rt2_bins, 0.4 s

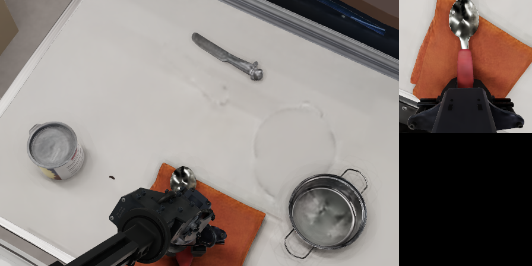R 186 -33 33, -2 -2 -100, 48 -88 1, 22. Camera 76 -114 757, 33 17 -93, 47 -88 0

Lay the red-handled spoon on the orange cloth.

0 128 127 129 128 125 128 64
